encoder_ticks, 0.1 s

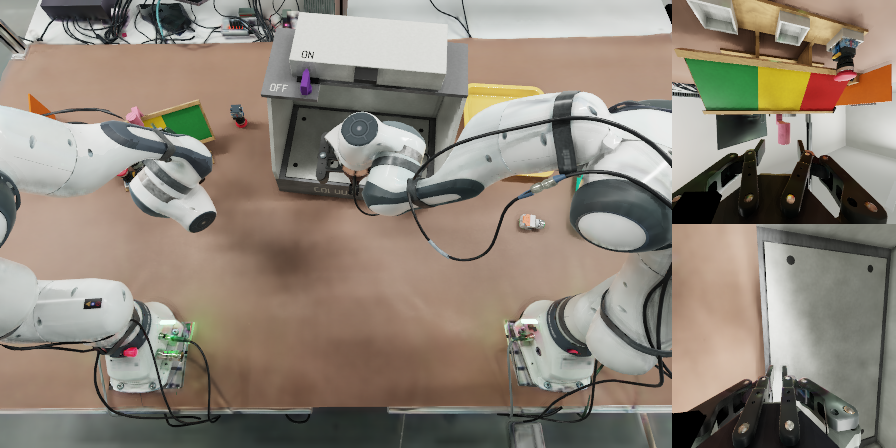R joints 46 24 8 -114 -24 143 -10, 396 -30 104, 21 -3 -98, 97 -13 21, 14. L joints 2 0 -30 -160 111 107 17, 478 532 208, 79 59 -18, -60 80 1, 53. Camera -88 16 1042, 35 1 -94, 0 -100 -1
2567,2324,2141,748,1775,3679,1929,14,2076,2051,1705,225,3313,3261,2242,53

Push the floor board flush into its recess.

2564,2304,2147,743,1784,3665,1921,17,2076,2051,1705,225,3313,3261,2242,53
